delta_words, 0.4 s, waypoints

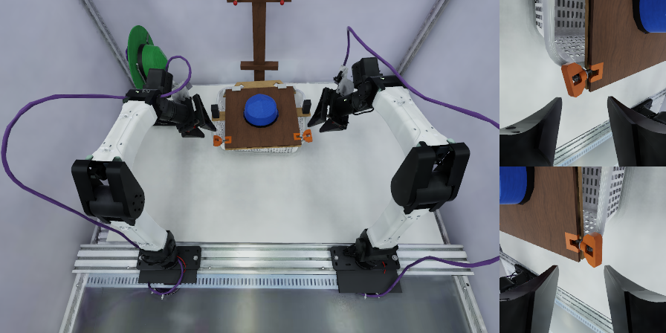R 194 659 499, -54 77 34, 82 57 0, 50. L -165 657 488, 52 77 37, 82 -57 4, 50. Camera 842, -3 88 47, 100 4 0

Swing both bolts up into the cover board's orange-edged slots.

R left 5 down 25 away 5 tipaway 2 tipright 1 open 1 L right 20 down 30 away 5 tipaway 0 open 1
